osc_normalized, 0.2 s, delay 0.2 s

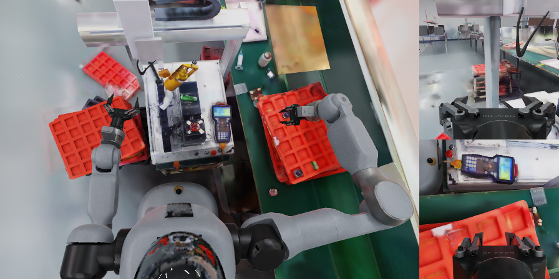R 463 -473 169, 18 24 -96, 98 5 20, 42. L 549 230 173, 96 -13 -26, -14 -99 -1, 102. Camera 156 4 1161, 19 -14 -97, -2 -99 13

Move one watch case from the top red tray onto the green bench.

[0.070, -0.129, -0.022, -0.132, 0.075, 0.146, 0.22, 0.000, 0.000, 0.000, 0.000, 0.000, 0.000, -1.00]
